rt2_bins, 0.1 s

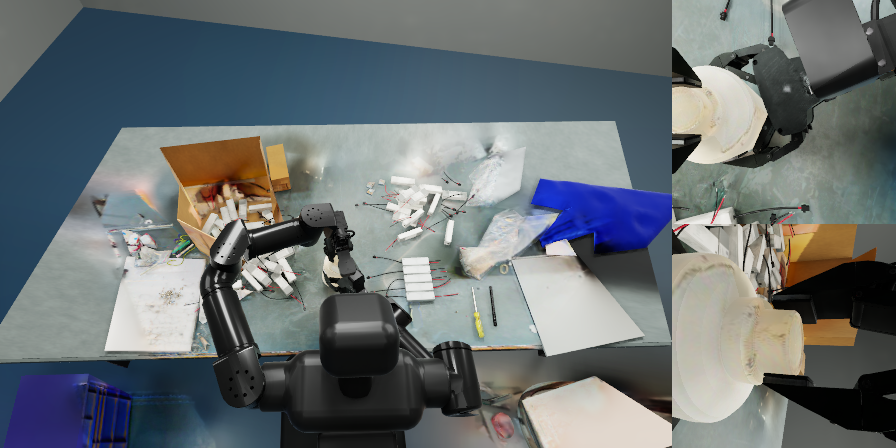R 455 34 97, 82 54 -16, 55 -83 0, 86. L 443 19 190, 1 -1 -100, -22 98 -1, 35. Camera -95 48 1373, 49 -2 -87, -2 -100 1

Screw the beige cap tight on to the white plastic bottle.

0 128 128 128 128 128 128 147 128 128 128 129 128 106 255
